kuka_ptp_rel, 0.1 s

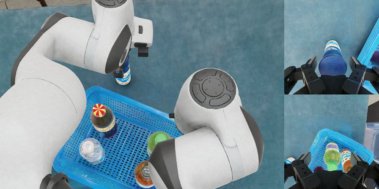R joints 11 -21 14 -147 6 126 63, 372 -80 255, 0 0 -100, -100 -4 0, 83. L joints -8 24 -9 -109 5 132 28, 602 84 149, -1 0 -100, -100 3 1, 69. Camera 206 28 1081, 30 0 -95, -2 -100 0

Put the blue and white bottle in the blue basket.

R: PTP_REL {A1 -0.72, A2 -0.97, A3 -1.22, A4 -0.44, A5 -0.39, A6 -0.48, A7 -1.67}
R: GRIP(85.0)
L: PTP_REL {A1 -0.03, A2 -0.23, A3 0.00, A4 -0.22, A5 0.11, A6 0.21, A7 -0.08}
L: GRIP(28.3)
